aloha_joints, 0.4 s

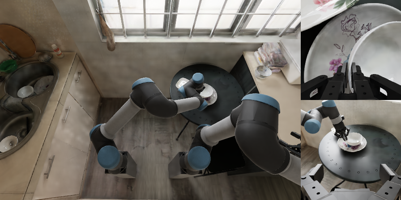R joints -297 -81 89 -42 -58 -160, 84 -670 1085, 79 39 -47, 44 -90 0, 85. L joints -238 -37 71 -143 -91 -86, 556 -389 754, 15 -29 -95, 45 -83 32, 6. Camera -132 14 1828, 50 1 -87, 1 -100 0
[-4.149, -0.642, 1.239, -2.493, -1.597, -1.504, 0.07, -5.183, -1.417, 1.553, -0.727, -1.011, -2.799, 1.00]

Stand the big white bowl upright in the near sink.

[-4.148, -0.707, 1.222, -2.411, -1.599, -1.495, 0.00, -5.183, -1.417, 1.553, -0.727, -1.011, -2.799, 1.00]
